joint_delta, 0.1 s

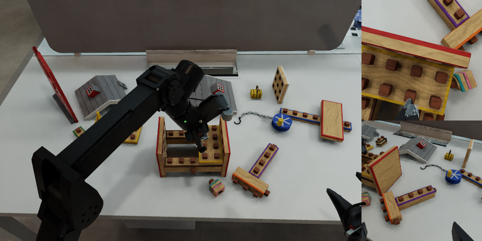R joints -40 39 35 -35 -61 -36, 239 -301 214, 84 44 -31, 46 -89 -1, 74. L joints -34 134 134 -69 18 38, 413 -34 142, 11 -45 -89, -97 -25 1, 0. Camera -1 -1 701, 64 4 -77, 2 -100 -3

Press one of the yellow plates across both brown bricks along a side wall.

R500500500500500500501 L486522549476447388500
